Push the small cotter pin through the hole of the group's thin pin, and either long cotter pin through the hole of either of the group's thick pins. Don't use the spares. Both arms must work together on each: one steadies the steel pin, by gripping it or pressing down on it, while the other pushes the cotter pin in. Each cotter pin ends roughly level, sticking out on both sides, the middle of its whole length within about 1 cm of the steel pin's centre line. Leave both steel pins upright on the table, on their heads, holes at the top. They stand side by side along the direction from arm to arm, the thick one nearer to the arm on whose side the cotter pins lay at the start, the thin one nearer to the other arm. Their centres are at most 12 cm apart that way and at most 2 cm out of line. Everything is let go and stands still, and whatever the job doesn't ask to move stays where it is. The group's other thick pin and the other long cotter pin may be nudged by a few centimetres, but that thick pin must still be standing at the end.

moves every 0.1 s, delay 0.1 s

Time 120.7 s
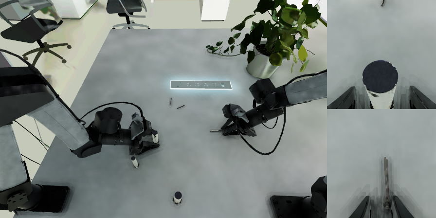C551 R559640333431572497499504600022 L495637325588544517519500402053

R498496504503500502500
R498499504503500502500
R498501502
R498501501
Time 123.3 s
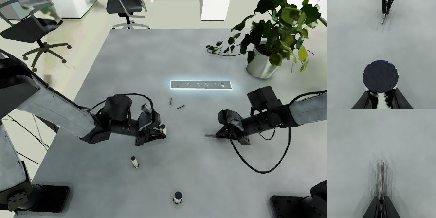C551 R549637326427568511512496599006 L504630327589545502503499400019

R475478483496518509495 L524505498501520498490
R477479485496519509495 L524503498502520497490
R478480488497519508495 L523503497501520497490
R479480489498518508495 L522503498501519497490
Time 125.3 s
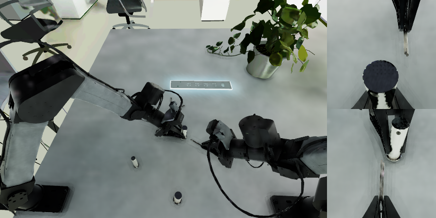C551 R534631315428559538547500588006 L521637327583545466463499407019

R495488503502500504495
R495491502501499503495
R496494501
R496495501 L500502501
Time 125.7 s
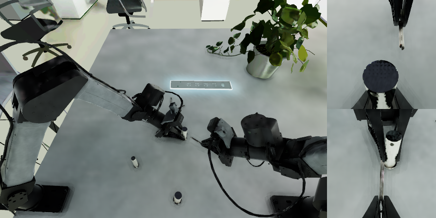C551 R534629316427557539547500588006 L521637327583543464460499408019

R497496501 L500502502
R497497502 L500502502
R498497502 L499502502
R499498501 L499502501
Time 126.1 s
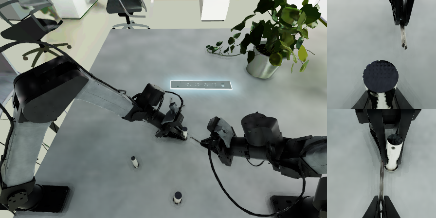C551 R533628316426555538546500589006 L521637327583543464460499408019

L499502501
L499502501
L499502501
L499502501
L499502501
L499501501
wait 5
R499501503500499499495
R497501506501498499495
R495500508501497500495
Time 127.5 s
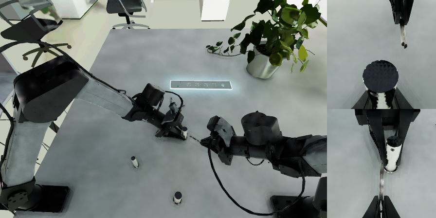C551 R533627317426555539547501588006 L521637327583543464460500408020

R494502508501496499495
R495503505501496499495
R495502505501496499495
R497502505501497499495
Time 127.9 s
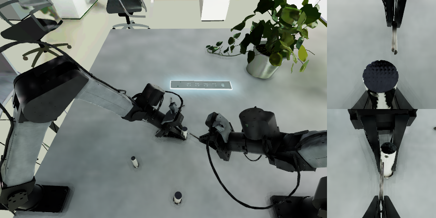C551 R532627319425555537545501589006 L521637327583543464460500408020

R498503504
R498504501
R498504500
R498503500
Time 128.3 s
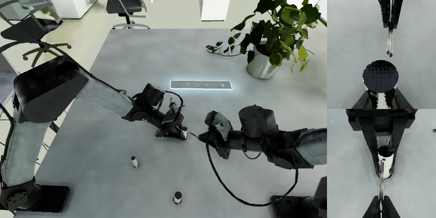C551 R532627320425555537544500590006 L521637327583543464460500408020

R498503500
R498504500
R499503500
hold
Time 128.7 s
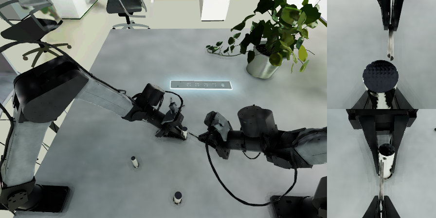C551 R532628320426556536544500590006 L521637327583543464460500408020

hold
hold
hold
hold
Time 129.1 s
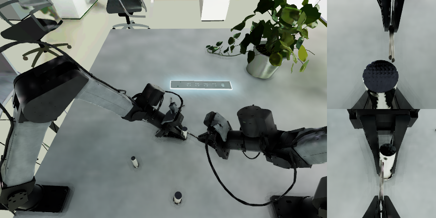C551 R532628320425556536543499590006 L521637327583543464460500408020

hold
R499499501
hold
R498499503
R497500503
R497501503
R497500504
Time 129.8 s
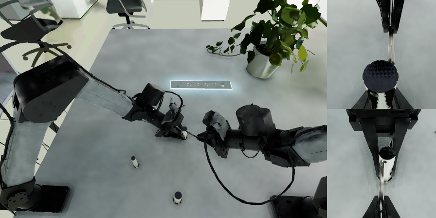C551 R531627321425556536543500590006 L521637327583543464460500408020

R498499505
R499499505 L501501498
R500498506 L501501497
R501498507 L501501497
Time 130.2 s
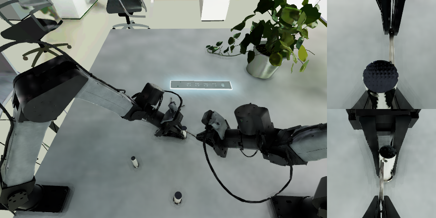C551 R531628322425556535542500591006 L520637328583543464461499408020

R501498508 L501501497
R501497509 L501501497
R500498505500502498495 L501501498
R500497503499504497495
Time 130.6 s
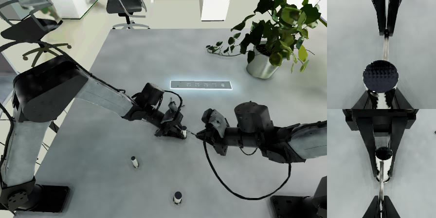C551 R530628323425556534542500591006 L520637328583543465461499408020

R499496501498509495495
R499496500498513493495
R499496501498512495495
R499496501497513495495
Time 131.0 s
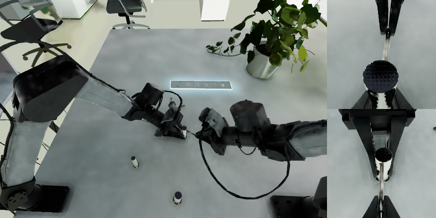C551 R530627323431562538547499588006 L520637328583543465461499408020

R497496499496513494495
R497496498496514494495
R496497498496515495495
R496497497496515495495
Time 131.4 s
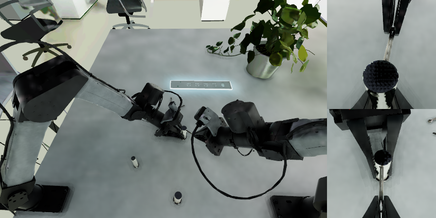C551 R528626322440568542557499582006 L520637328583543465461500408020

R496497497496514496495
R496498501497509499495
R495499504498505500495
R496500503
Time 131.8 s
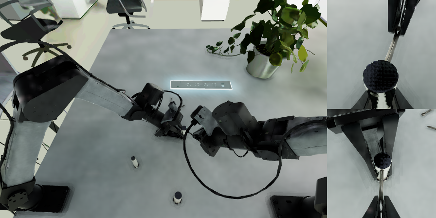C551 R527626322446571545564499577006 L521637328583543465461500408020

R496500504
R496500505
R496500504
R495500503
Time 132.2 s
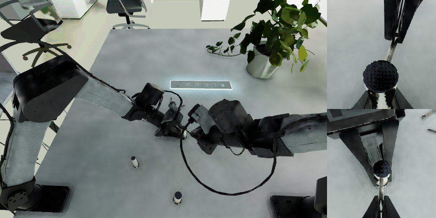C551 R525626324447571546564499577006 L521637328583543465461500408020

R495500503
R495500502
R495500503
R494500504
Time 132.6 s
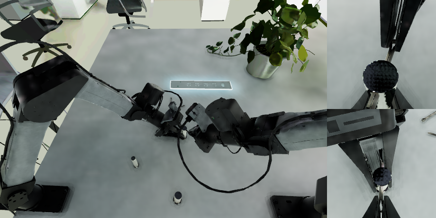C551 R524626325447571546564498577006 L521637328583543465461500408020

R495500503
R497500501
hold
hold
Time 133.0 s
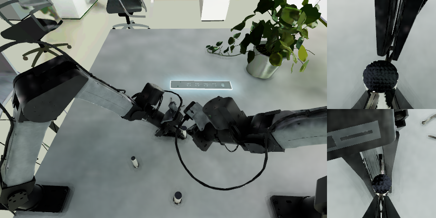C551 R523626326447572546564499576006 L521637328583543465461500408020

hold
R499500499499500501517 L500500499
R500500499499500501517 L500499500
R502496495499500501512 L500498500
R506492493 L500497500
R515481489 L500495500499500500526
